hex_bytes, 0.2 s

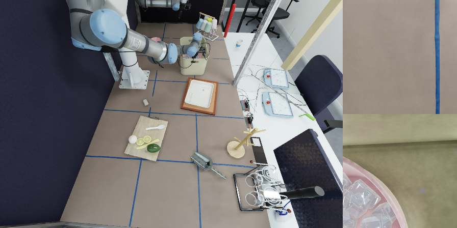R 217 953 1281, 0 98 22, -1 22 -98, 24. L 91 829 1960, -22 98 2, -13 -1 -99, 87. Camera 1037, 0 83 56, 100 0 0

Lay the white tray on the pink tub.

7F580B80A800800800BA1800800800800800800015
